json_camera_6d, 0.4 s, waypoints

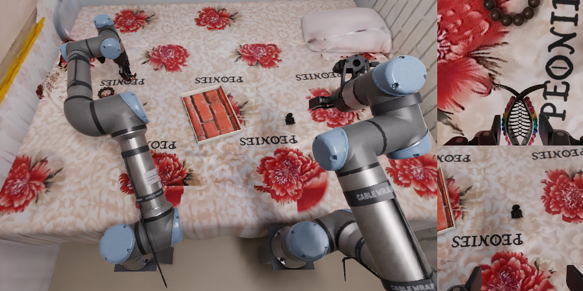R 348 -123 732, 3 3 100, 100 -1 -3, 88. L -483 -372 1227, 1 49 87, -11 -87 49, 44. Camera 999, -1 -49 -87
{"right": {"position": [0.348, -0.123, 0.732], "rotation": [-0.006, -1.000, 0.027, 1.000, -0.007, -0.026], "gripper": 0.088}, "left": {"position": [-0.483, -0.372, 1.227], "rotation": [-0.994, 0.097, -0.043, -0.106, -0.867, 0.487], "gripper": 0.044}}

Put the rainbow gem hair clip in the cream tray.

{"right": {"position": [0.348, -0.123, 0.732], "rotation": [-0.006, -1.000, 0.027, 1.000, -0.007, -0.026], "gripper": 0.088}, "left": {"position": [-0.329, -0.355, 1.235], "rotation": [-0.999, -0.029, 0.026, 0.038, -0.873, 0.486], "gripper": 0.004}}
